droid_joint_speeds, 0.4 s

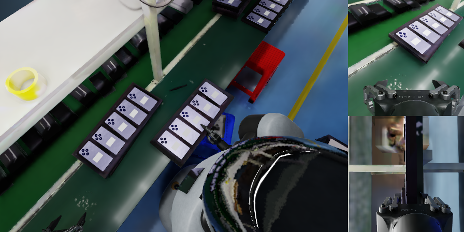R joints 55 -76 -154 91 109 8 -59, 188 -309 10, 99 -13 0, 0 1 -100, 41. L joints 49 19 25 -110 -74 7 34, 369 348 146, 39 -54 -74, -71 -69 14, 102. Camera 100 51 971, 24 -31 -92, -79 -61 0

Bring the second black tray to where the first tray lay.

[-0.01, 0.24, 0.30, -0.17, 0.05, -0.44, -0.06, 0.58, 0.00, 0.00, 0.00, 0.00, 0.00, 0.00, 0.00, 0.00]
